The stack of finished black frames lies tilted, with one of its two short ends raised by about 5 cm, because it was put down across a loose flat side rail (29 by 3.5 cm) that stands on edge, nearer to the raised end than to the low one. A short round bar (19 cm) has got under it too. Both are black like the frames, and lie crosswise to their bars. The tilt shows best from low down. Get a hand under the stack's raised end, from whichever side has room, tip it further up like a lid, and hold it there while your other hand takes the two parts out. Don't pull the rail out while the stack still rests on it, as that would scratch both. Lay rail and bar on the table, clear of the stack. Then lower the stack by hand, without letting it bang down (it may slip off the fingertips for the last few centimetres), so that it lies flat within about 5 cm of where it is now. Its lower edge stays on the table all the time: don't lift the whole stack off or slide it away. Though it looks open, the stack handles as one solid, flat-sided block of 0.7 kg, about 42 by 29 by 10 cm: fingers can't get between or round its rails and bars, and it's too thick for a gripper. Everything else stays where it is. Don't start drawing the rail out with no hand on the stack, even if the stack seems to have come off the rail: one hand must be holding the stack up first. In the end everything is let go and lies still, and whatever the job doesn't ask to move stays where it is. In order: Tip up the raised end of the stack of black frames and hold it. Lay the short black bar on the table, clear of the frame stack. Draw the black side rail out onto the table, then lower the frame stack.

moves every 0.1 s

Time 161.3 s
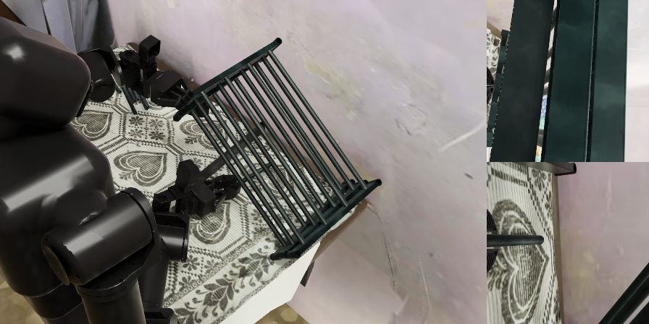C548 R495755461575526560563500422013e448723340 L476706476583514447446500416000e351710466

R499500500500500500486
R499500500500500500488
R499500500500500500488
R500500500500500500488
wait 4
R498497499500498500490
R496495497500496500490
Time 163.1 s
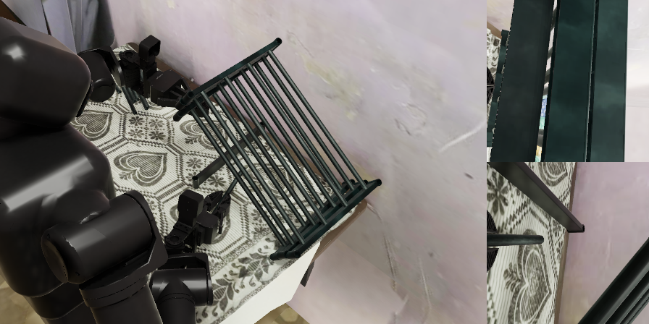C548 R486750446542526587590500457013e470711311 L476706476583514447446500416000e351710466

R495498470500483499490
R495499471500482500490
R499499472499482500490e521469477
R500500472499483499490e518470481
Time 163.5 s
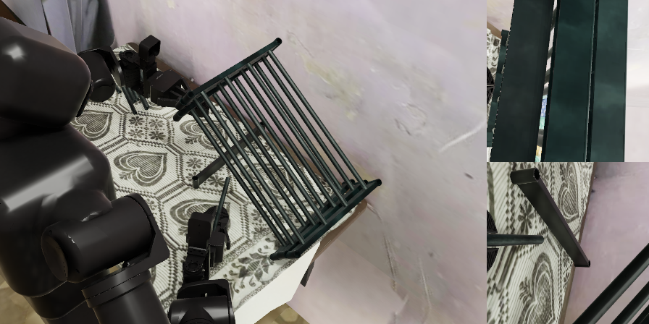C548 R483750433514526596599501485013e481696299 L476706476583514447446500416000e351710466

R502499472500483499490
R502502472500483499490
R504501473500483499490
R502502472499483499490
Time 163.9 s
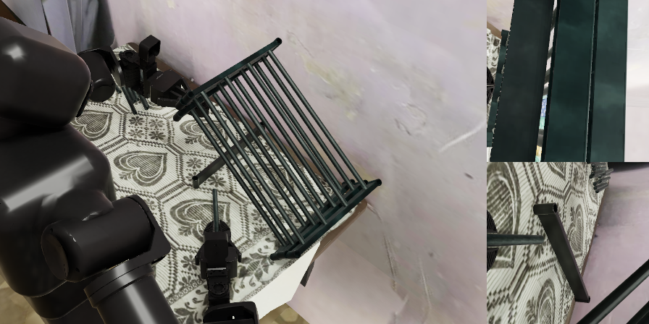C548 R482749422489525596599500511013e488686295 L476706476583514447446500416000e351710466

R504502473499483499490
R503502473499483500490
R504504476500488499490
R504505481500492499490
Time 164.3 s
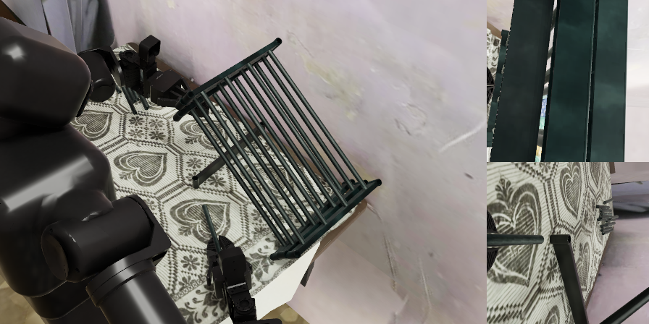C548 R482750411469525592595500532013e492681295 L476706476583514447446500416000e351710466

R501506485500494499490
R501506488500497499490
R500506491
R498506492
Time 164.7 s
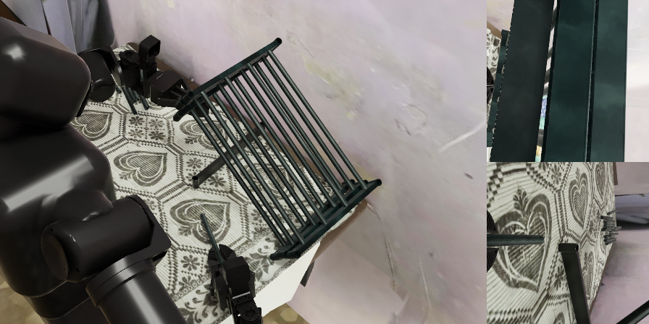C548 R482752407466526590593499536013e492681294 L476706476583514447446500416000e351710466

R498505493499499500490
R498505494
R499504494e495504498
R499505494
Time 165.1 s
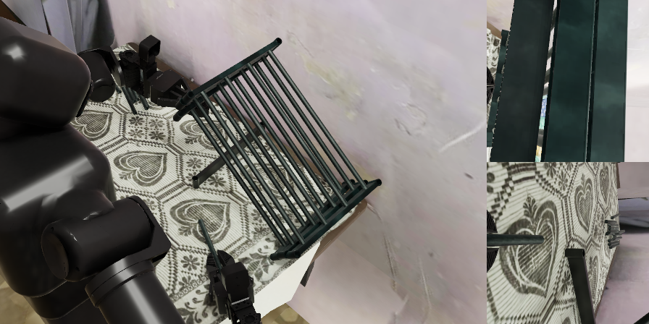C548 R481754404465526590593500536013e491681294 L476706476583514447446500416000e351710466

R500503497
hold
hold
hold
hold
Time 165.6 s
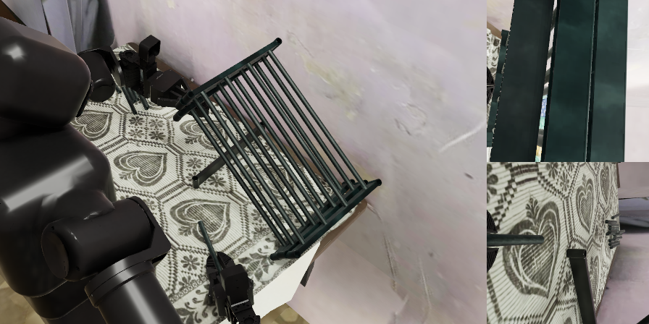C548 R481755404465526590593500536013e490681293 L476706476583514447446500416000e351710466

R501500500500499500534
R501500500500499500534
R501500501501500500529
R501499501501500500513
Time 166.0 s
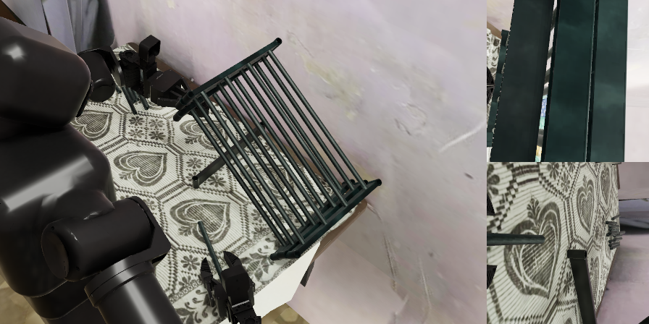C548 R481755404464526590593500537043e490682294 L476706476583514447446500416000e351710466

hold
hold
hold
hold
R500496502
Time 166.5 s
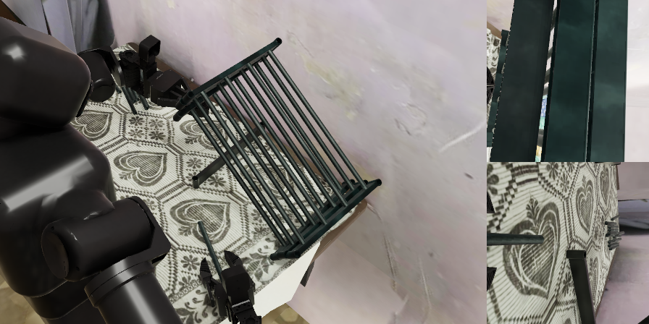C548 R481755404464526590593500537045e490682294 L476706476583514447446500416000e351710466

R500492504
R499485511500502500500
R498482516500503500500
R496482523500505500500
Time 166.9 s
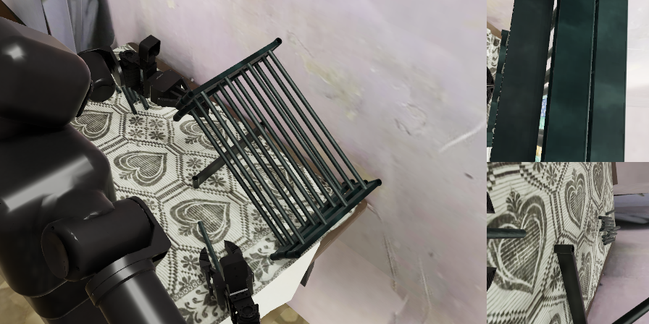C548 R481750408466526590594499535045e492679293 L476706476583514447446500416000e351710466

R496486527499507500500
R494489531499508501500
R495493534499510501500
R495494535500511500500
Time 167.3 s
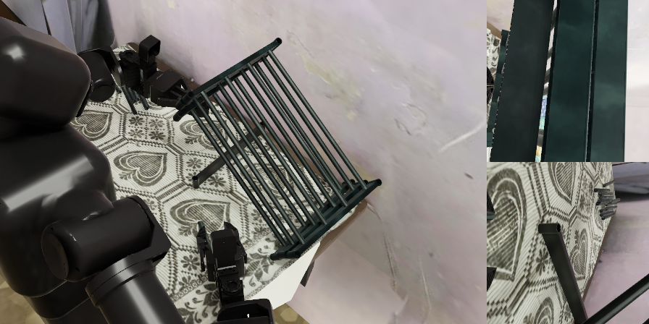C548 R481747421480529594598500521045e491682295 L476706476583514447446500416000e351710466

R493495534500510500500
R493496533499510500500
R493495534499510500500
R493494534500510500500e480531513
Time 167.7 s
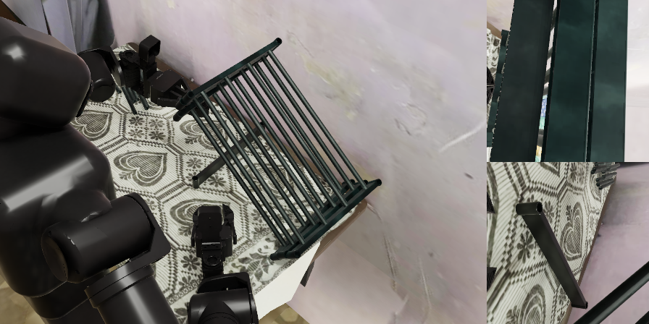C548 R479746435495531595600500505045e486692299 L476706476583514447446500416000e351710466

R493494534500511501500e478533516
R496495534500511501500
R495494534500510500500
R494496533499511500500
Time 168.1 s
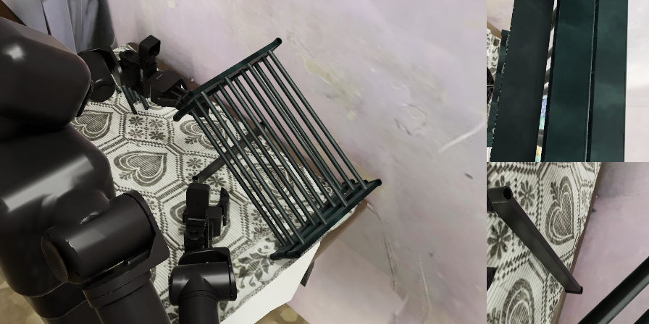C548 R478745448511532594599500489045e478705307 L476706476583514447446500416000e351710466

R494495534500512500500
R495496533500514500500
R496499532500515500500
R495499519500508501500
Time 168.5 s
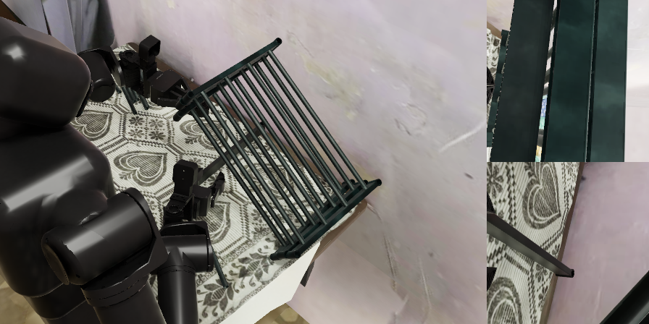C548 R477744460529532590595500470045e468716321 L476706476583514447446500416000e351710466

R496500516500508501500e477513521
R500501518500511500500e473514525
R496500519500511501500
R497502510499506500500
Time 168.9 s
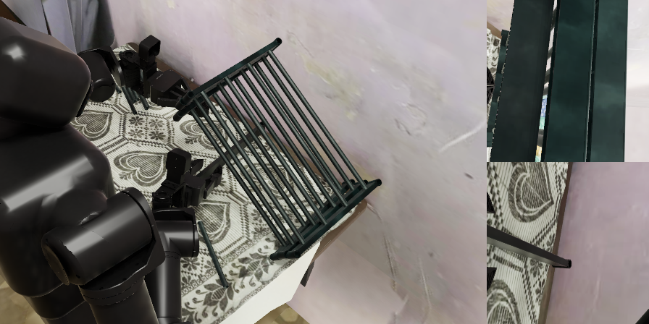C548 R477744467540533586591500457045e459720329 L476706476583514447446500416000e351710466

R497500509500505500500
R500501509500506500500
R497500511500505500500e498503516
R499500508500504500500e503502513
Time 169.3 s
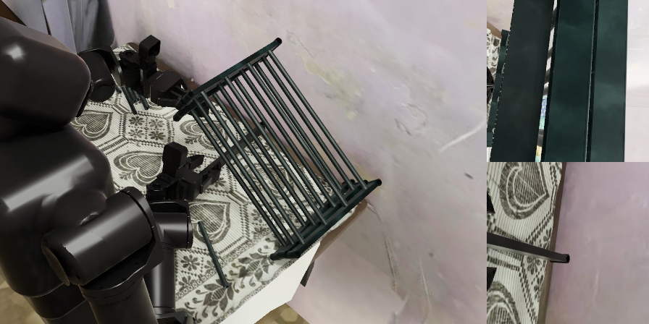C548 R477744470547533582587499450045e457722335 L476706476583514447446500416000e351710466

R498500508500503500500
R497500505
R497500505500503500500
R499500506500504500500e504501512
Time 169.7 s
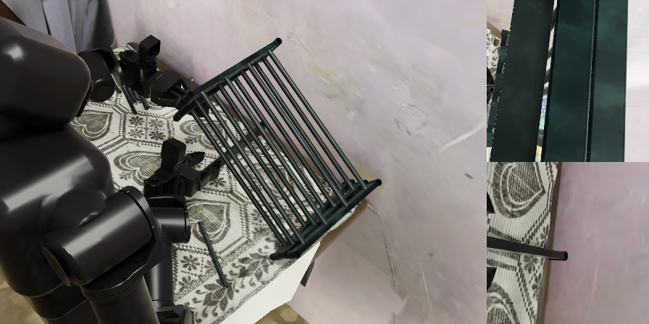C548 R477744472550533580585499447045e456722338 L476706476583514447446500416000e351710466

R497500506e509500511
R499500504
hold
hold
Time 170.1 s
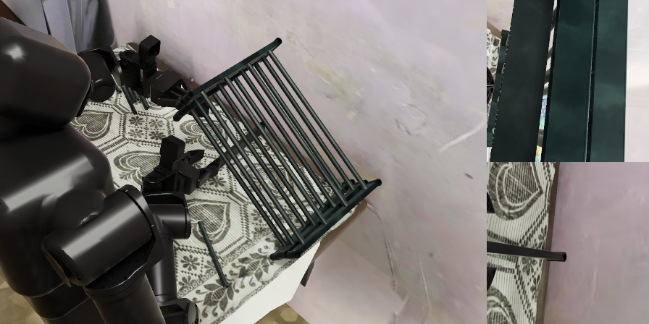C548 R477744473551533579584500446045e458722341 L476706476583514447446500416000e351710466

hold
hold
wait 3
R500501499500503500500
R500503499500504500500
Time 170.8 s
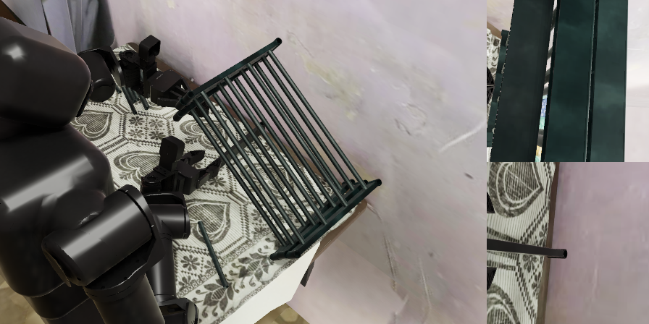C548 R477744473553533578583500444045e458722341 L476706476583514447446500416000e351710466

R499506500500505500500
R500510500500507500500e500500509
R499512500500506500500e503500510
R499511501500503499500
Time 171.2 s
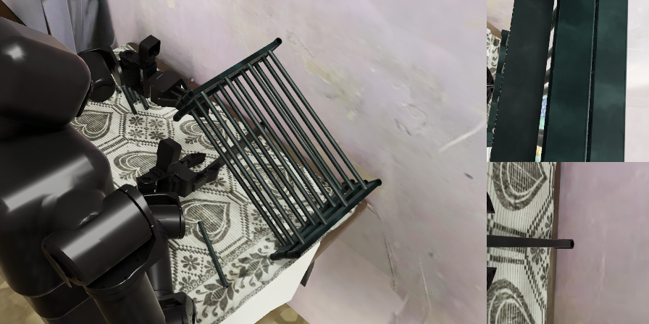C548 R477748473560532573578500437045e457722344 L476706476583514447446500416000e351710466

R500509500500503500500
R499505501
R499504500e509499504
R500505500e513498504
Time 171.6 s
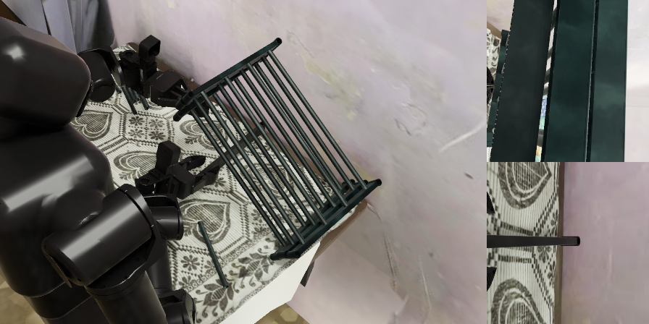C548 R477750473561533572576500435045e457722345 L476706476583514447446500416000e351710466

R500506501
R499505501
R499505500
R499504500500501500500e508499505
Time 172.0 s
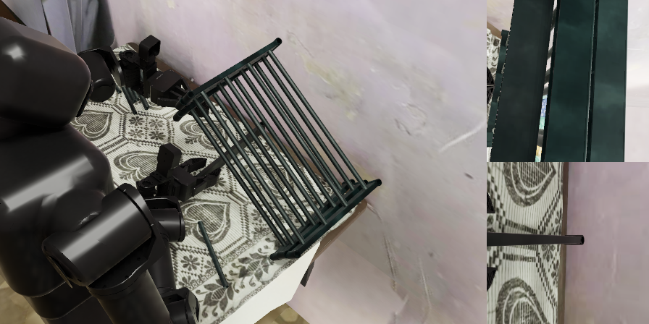C548 R477752473562533572576500435045e459722346 L476706476583514447446500416000e351710466

R499502501e508499505
hold
hold
hold
hold
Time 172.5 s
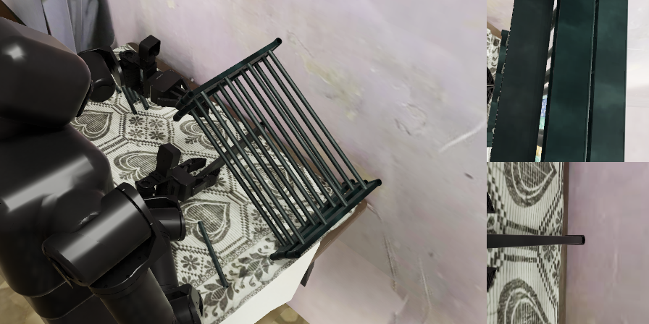C548 R477753473562533571575500434045e461722347 L476706476583514447446500416000e351710466

R500500500500500500460
R500500500500500500460
R500500500500500500464
R500500500500500500483
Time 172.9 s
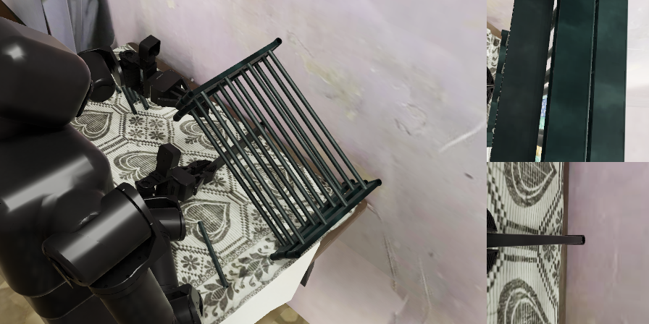C548 R477753473562533571575500434015e461722347 L476706476583514447446500416000e351710466

R500500500500500500486
R500500500500500500486
R500500500500500500486
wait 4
R498497498500498500490
R497495497500495500490
R493492494500491500490
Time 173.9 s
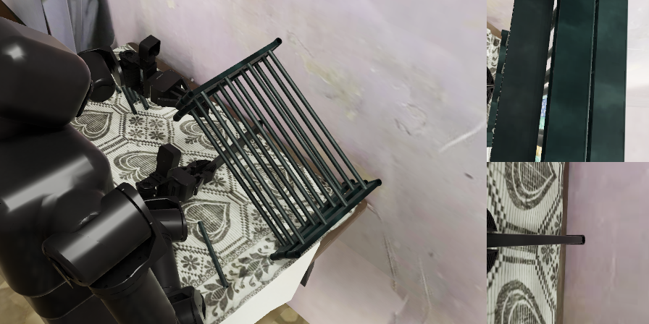C548 R476751472558533574579500438015e463721344 L476706476583514447446500416000e351710466

R490489490500488500490
R487489486500484500490e530490473
R484490484500481500490e532487470
R483493482500481500490
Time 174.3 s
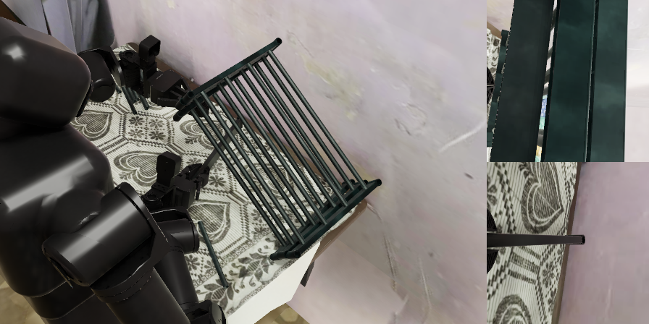C548 R471748467539533586591499459015e474717334 L476706476583514447446500416000e351710466

R483495482501482500490
R483498481501481500490
R483498481500481500490
R484497481500482500490
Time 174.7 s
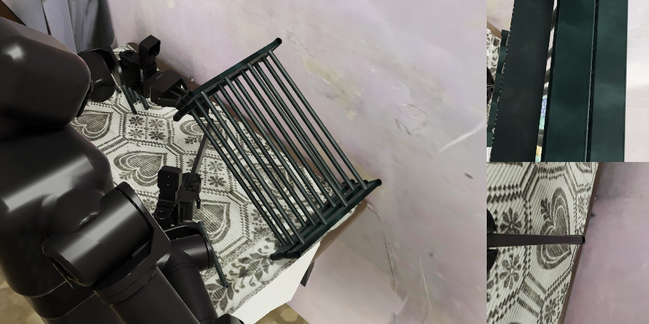C548 R464748459514533593599500485015e484709324 L476706476583514447446500416000e351710466

R483496481500482500490
R483498480500481500490
R483497481500481500490
R484498481500482500490e512483486
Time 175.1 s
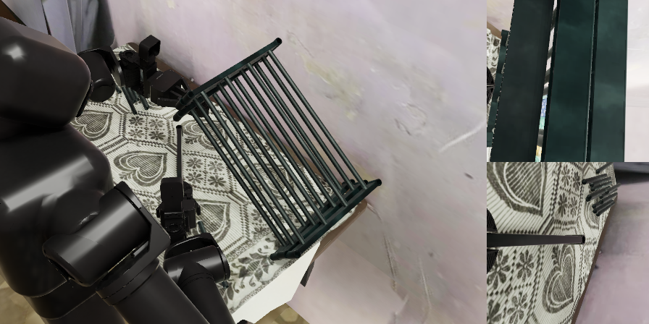C548 R457747452491533594600500509015e492702318 L476706476583514447446500416000e351710466

R484497481501482500490e510485488
R486498481501482500490
R487500481500483499490
R487504483500487499490
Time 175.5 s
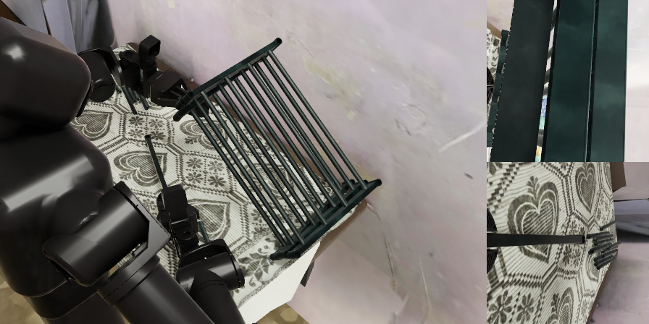C548 R449747443465532588593500537015e496696314 L476706476583514447446500416000e351710466

R488506486500491500490
R491507489500494500490
R494506491500497500490
R495507493
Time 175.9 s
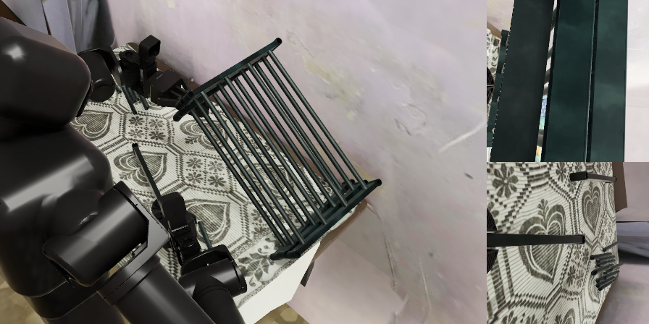C548 R446749439459532585590500544015e496695313 L476706476583514447446500416000e351710466

R495507494
R495506495
R496504495500499500490
R496504496
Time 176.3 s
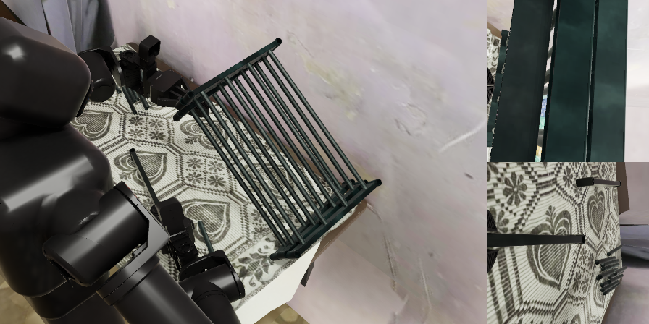C548 R445751437458533585590500545015e496695312 L476706476583514447446500416000e351710466

R496505496
R496504497
R497502499
hold
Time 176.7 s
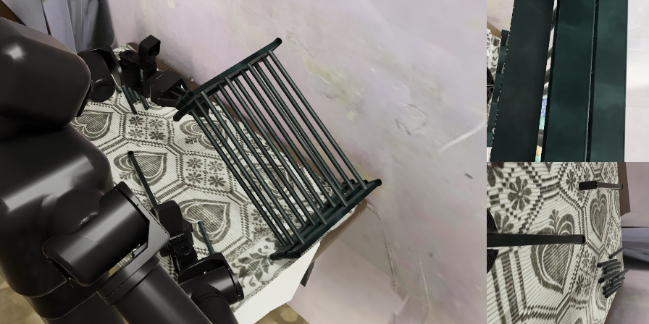C548 R444753436458533584589500545015e495695312 L476706476583514447446500416000e351710466

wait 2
R500500499500500500532 L499503502
R500500499500500500532 L497506504501500501500
R500497500500500500527 L494514507
R500493500500500500512 L491519509501500502500
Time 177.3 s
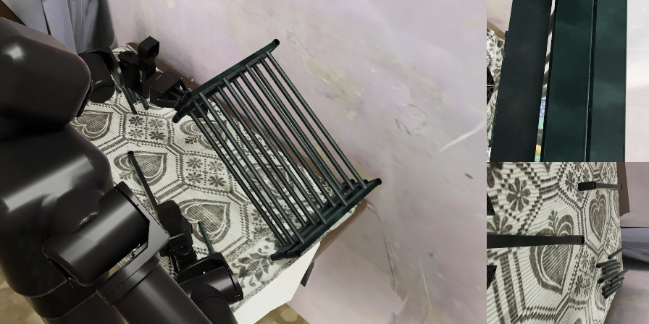C548 R443752436457532584589500545043e495695312 L475709478583515447446501416000e350710466

R500485500 L489527512501499503500
R502478500 L487529513501499503500
R503470499 L487531513501500503500
R504466498 L488532513501500503500
